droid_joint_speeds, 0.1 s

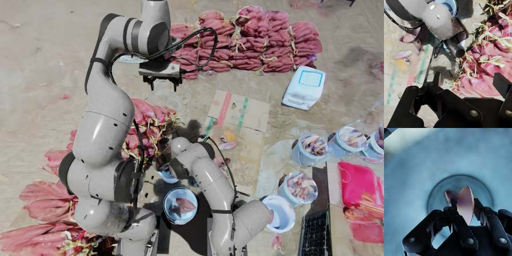R joints 36 76 1 -85 2 146 6, 432 111 80, -23 -12 -96, -47 88 0, 36. L joints -4 -2 -10 -78 -1 71 -15, 473 99 918, -8 0 -100, 0 100 0, 89. Camera -106 -26 1547, 54 0 -84, 4 -100 2

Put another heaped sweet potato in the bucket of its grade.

[0.03, 0.02, -0.02, 0.05, -0.01, -0.06, 0.05, 0.35, 0.00, 0.00, 0.00, 0.00, 0.00, 0.00, 0.00, 0.00]
